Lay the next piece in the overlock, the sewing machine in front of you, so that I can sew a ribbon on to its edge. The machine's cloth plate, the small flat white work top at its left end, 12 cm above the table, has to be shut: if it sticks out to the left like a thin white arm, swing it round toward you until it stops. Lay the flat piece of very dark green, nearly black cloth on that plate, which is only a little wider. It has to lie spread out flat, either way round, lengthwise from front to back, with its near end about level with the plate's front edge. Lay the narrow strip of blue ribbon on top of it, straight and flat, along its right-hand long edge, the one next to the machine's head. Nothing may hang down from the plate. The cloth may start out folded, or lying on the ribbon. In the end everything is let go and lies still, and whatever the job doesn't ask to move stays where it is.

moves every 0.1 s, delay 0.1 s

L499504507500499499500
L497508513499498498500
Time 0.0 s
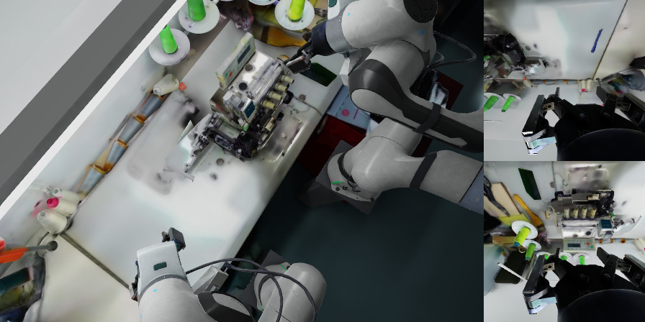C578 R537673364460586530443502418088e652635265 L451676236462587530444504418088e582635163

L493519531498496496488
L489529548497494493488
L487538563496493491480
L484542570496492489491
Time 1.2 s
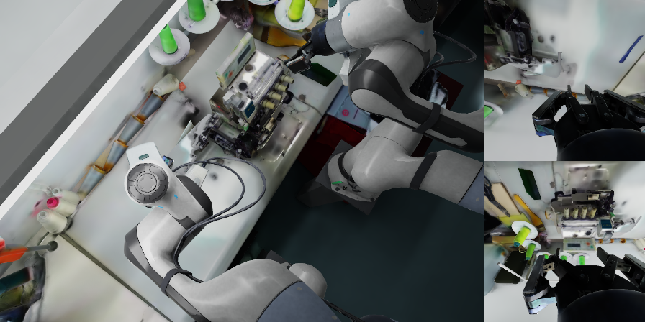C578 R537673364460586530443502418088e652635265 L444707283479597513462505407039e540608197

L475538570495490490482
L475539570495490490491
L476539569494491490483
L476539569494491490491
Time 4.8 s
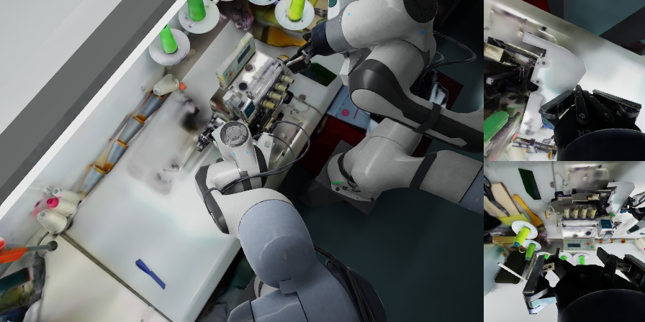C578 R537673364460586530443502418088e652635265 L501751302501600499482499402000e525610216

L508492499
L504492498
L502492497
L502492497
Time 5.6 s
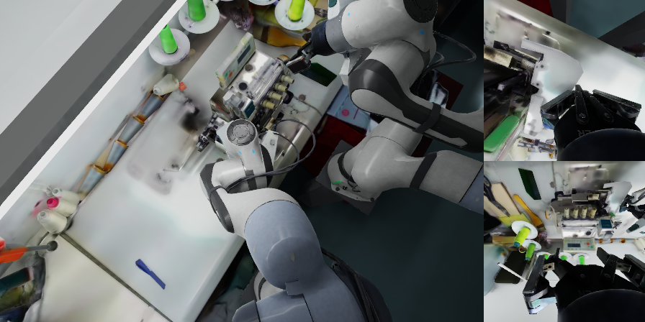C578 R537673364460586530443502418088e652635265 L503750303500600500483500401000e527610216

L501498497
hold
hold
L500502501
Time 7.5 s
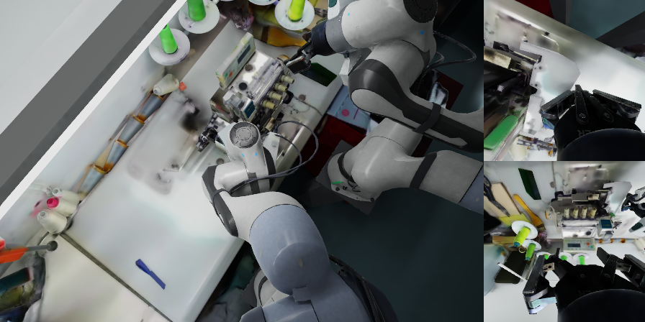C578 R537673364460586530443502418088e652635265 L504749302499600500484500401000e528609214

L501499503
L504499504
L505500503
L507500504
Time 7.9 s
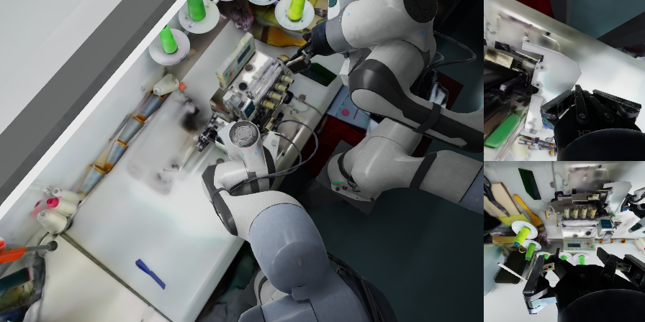C578 R537673364460586530443502418088e652635265 L504749303500600501484501401000e528609214

L508500505
L508500504
L508500505
L508500505
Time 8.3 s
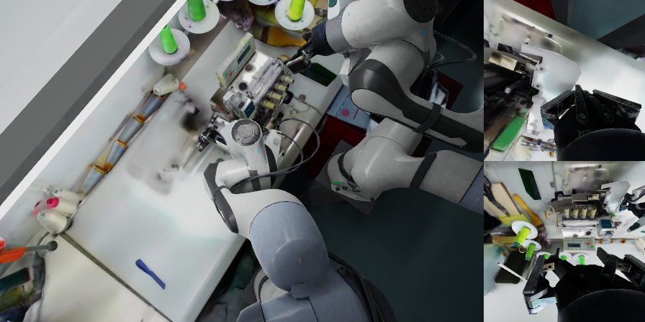C578 R537673364460586530443502418088e652635265 L506749304500600501484501401000e528610215

L508499505
L510499507
L512499509
L513499509
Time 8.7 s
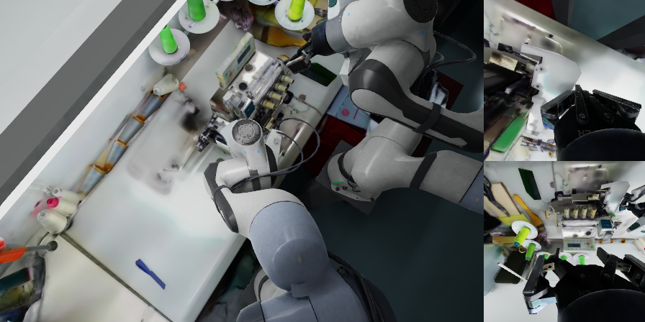C578 R537673364460586530443502418088e652635265 L506749304500600501485501401000e528610215

L500500500500500500500
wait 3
R504505505499503500500 L495499494500498500500
R508511509498506500500 L491499488500497500500
R518526522495513499493 L477496473500493500514
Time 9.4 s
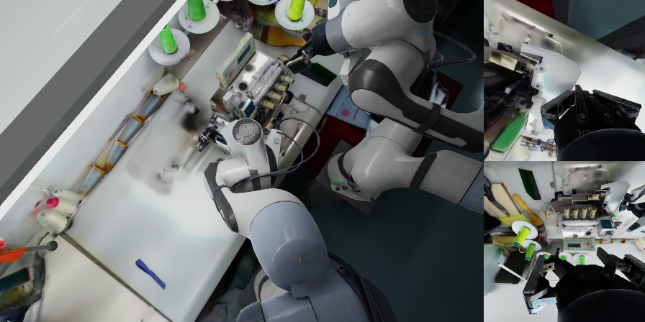C578 R537674364460587530442502418088e652635264 L506749304500600501486501401000e528610215

R527538533492520499493 L464494458500489500505
R534548544491526498488 L451491445500487501507
R537553549490529498495 L444486437500486503500
R538555551490530497490 L442482434500486504507
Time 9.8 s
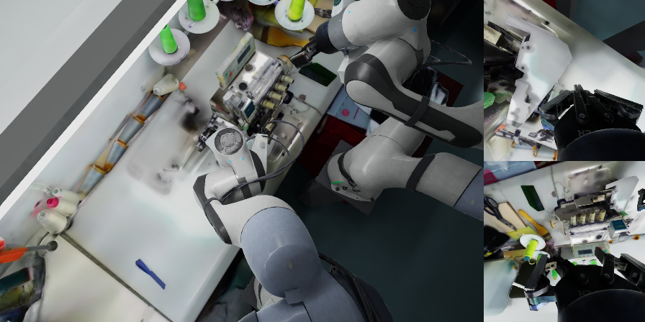C578 R545684371466589530429496430078e646632262 L496750296503600500498500400007e527609213

R539556551490530497495 L445480434500486504500
R539556551489530497489 L447481434500486503507
R539556551489530497494 L450481435500486502500
R537556550489530496489 L451482436500486501507
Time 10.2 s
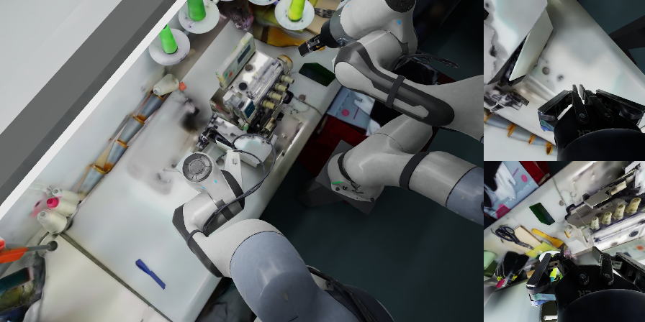C578 R557701385476593528411491455067e633622265 L476747280501600501515501401014e530608206

R536557550489529496495 L452483437499486501500
R529558548489529496490 L452484438499486501507
R524560546489529496495 L452484438499486501500
R512565540489530496489 L452484438498487501507
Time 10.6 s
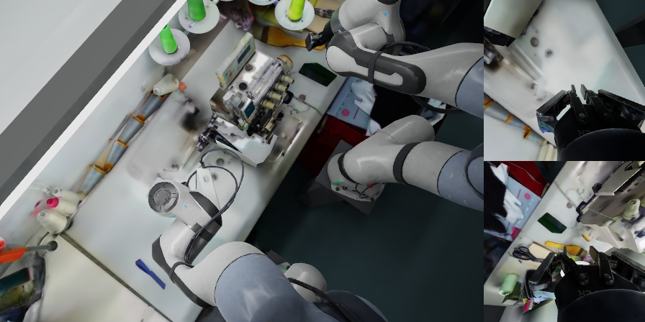C578 R567718396485596523402489484057e619612280 L459745264501600502532501405022e530608203

R503570535488530496495 L450482440498487501500
R494573528488530496490 L450482443498487501507
R488575524488529497495 L450483445498488501500
R487571519489529497490 L457486452498490500505
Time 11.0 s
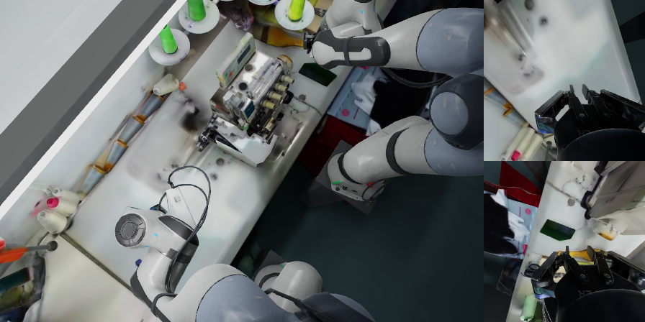C578 R569739403495599514401493515046e605608303 L443741248500600502548502412029e528608201

R489567516489529498495 L462490458498491499500
R492556513491526498492 L473495470497495498500
R494545511492523499500 L481498479497497498500
R495531509495517500500 L490499487497500498500
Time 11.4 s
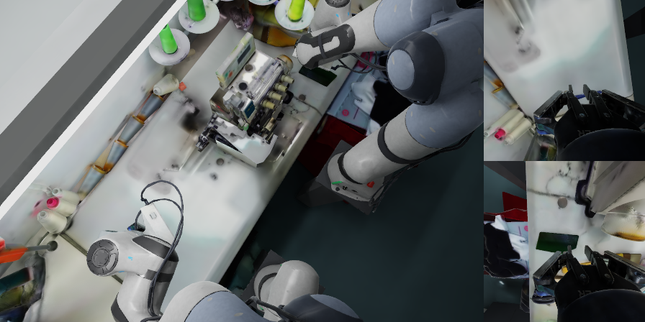C578 R568758405500600504409499541037e593612323 L432738237499600502558503419033e525608200

R494519507497512500500 L496499491497501499500
R494509506499508500500 L499499493497502499500
R494503504500505501500 L500498493498502499500
R494500503500504501500 L500498493
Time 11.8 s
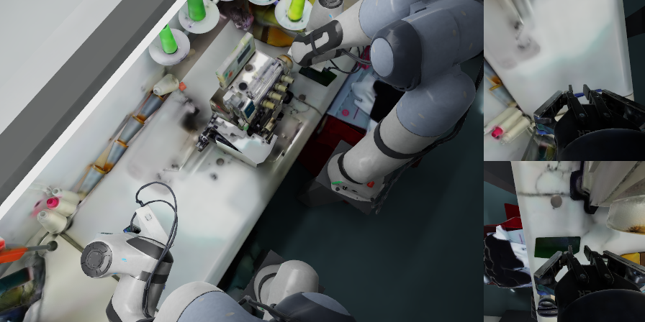C578 R568765407502600500414502550035e588615331 L430738236499600502559502419033e523608200

R494499502500503501500 L500498493
R495499502500503501500 L500498493
R495500502 L500498495
R495500501 L500499497
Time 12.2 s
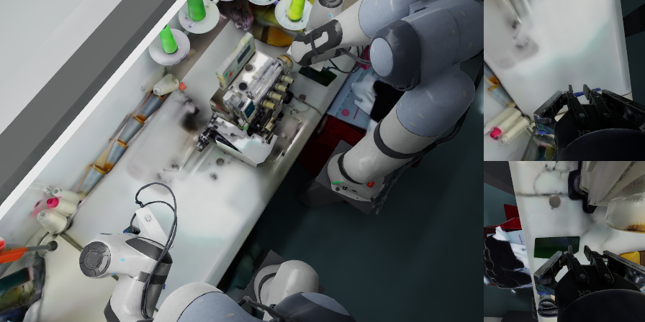C578 R568765407501600500414501552035e588615331 L430738234500600501558501419033e523608200

R496500500
R498501500
hold
hold
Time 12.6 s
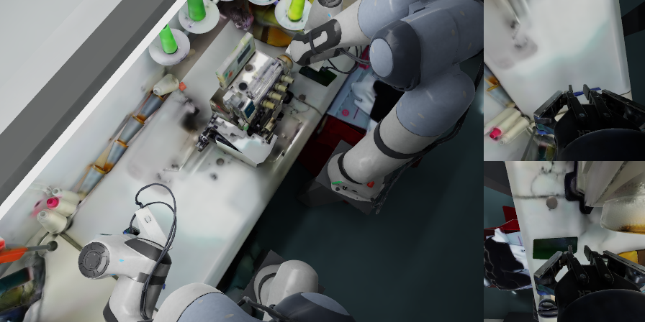C578 R566765407501600500415501553035e588615331 L430738234500600500558500418033e523608200

hold
hold
hold
hold
